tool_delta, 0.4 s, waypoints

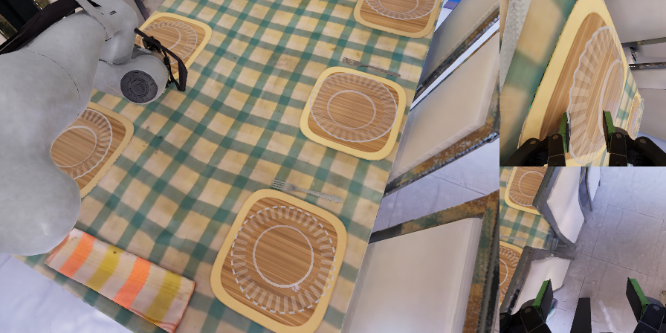R 452 264 66, 4 88 48, 99 2 -11, 88. L -304 634 681, -17 55 82, -11 -83 54, 41. Camera 665, -5 90 44, 100 5 0

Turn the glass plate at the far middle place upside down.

L495495497510497502501
